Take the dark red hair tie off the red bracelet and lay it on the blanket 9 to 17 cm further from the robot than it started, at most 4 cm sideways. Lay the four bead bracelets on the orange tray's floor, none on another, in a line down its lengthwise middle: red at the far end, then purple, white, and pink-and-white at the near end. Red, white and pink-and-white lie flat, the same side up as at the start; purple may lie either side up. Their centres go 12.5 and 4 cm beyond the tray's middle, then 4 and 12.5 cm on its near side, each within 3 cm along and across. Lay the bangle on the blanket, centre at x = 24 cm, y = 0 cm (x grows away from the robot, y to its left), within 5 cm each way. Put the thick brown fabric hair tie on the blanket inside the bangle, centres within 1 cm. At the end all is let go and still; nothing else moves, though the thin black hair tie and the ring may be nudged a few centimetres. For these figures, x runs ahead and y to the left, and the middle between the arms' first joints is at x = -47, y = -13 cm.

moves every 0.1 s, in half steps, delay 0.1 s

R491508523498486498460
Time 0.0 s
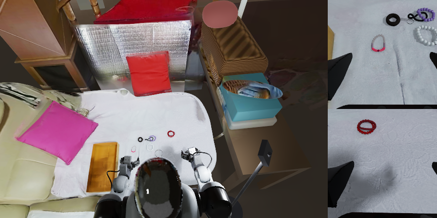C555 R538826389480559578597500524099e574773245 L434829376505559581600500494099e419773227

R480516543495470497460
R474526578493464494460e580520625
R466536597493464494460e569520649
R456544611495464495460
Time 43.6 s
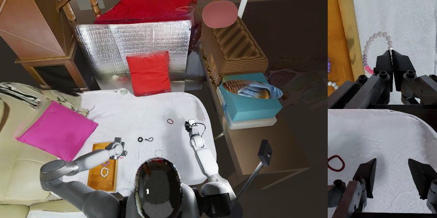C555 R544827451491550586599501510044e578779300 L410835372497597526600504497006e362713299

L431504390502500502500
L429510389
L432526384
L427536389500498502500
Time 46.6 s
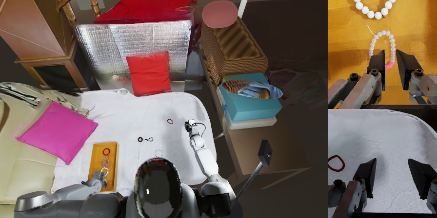C555 R544827451491550586599501510044e578779300 L381852333492595530599509496018e356709271

L568414542507510495500
L597422559508510494500
L608434568508510494500
L619454570505510495500
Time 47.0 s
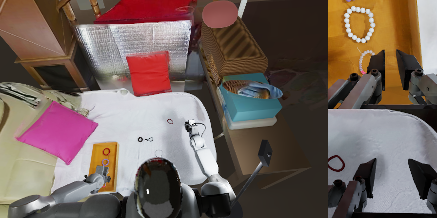C555 R544827451491550586599501510044e578779300 L397838342497594534599507491018e356707270

L619466572505510495500
L621478573507512495500e511550578
L615486571507510495500e519556580
L619498564503510495500
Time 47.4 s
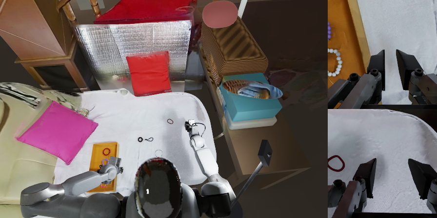C555 R544827451491550586599501510044e578779300 L420833357501593538599505484018e359715286

L614502569505510495500
L609510572507508497500
L607516572505508497500
L607522570505508497500
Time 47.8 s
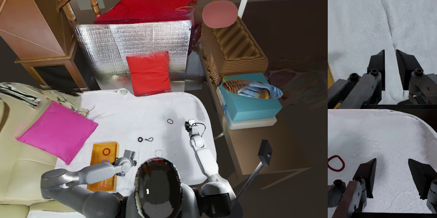C555 R544827451491550586599501510044e578779300 L444835370507591540597502477018e367727304

L600524572507506497500e564564570
L600534566505508497500e568566561
L594538563505508497500
L572538553505506497500
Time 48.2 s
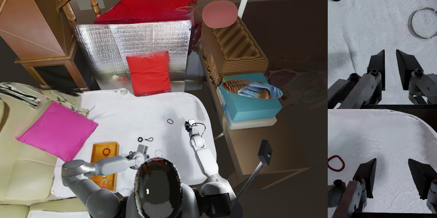C555 R544827451491550586599501510044e578779300 L464841384512589544596501472018e379738318

L556536543505506497500
L532532530505506497500
L526528520505508497500
L512528511502506498500
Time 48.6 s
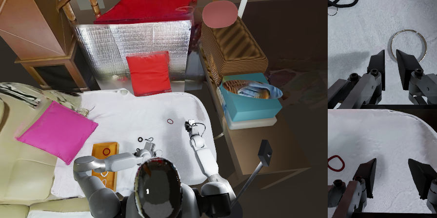C555 R544827451491550586599501510044e578779300 L473846391516587547594500467018e387743324

L509524506
L502514500
L502506498
L504500499
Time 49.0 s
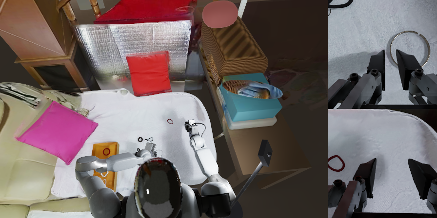C555 R544827451491550586599501510044e578779300 L474849392517587547594500466018e389744325

L504500499
hold
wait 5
L501512504
L503526507
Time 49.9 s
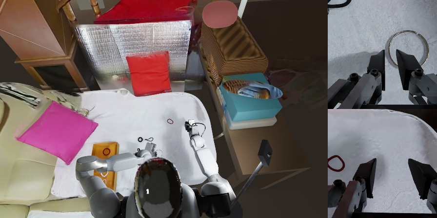C555 R544827451491550586599501510044e578779300 L475850392518587547594499465018e389744325

L501530506
L497530503
L497520505
L497518503
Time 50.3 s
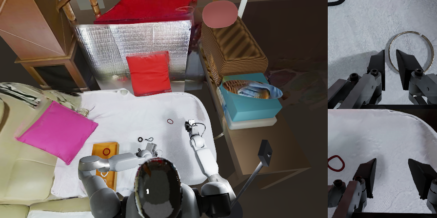C555 R544827451491550586599501510044e578779300 L475854394518587547594500466018e391746326

L500512502
L500510500
L500506498500500500482
L500504498500500500482
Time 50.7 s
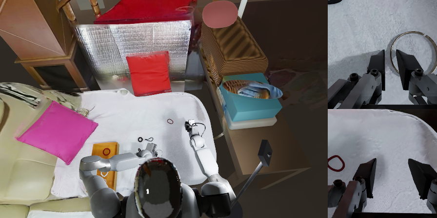C555 R544827451491550586599501510044e578779300 L475856394517587547594500466011e392747326

L501504496500500500489
L498502498
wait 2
L498496498
L498490498
L500476500
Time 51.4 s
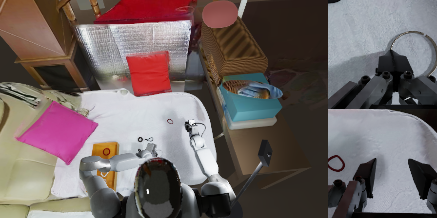C555 R544827451491550586599501510044e578779300 L475856393517587546594500466002e392746326

L501462506
L496448518
L493442521
L496460518
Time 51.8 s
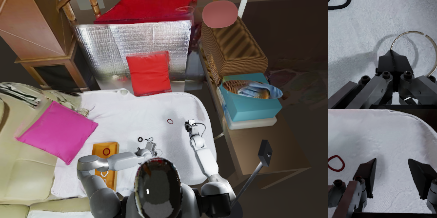C555 R544827451491550586599501510044e578779300 L474848395517587546594500466002e390744326

L502480511e497502495
L502496502e499506494
hold
L500496502
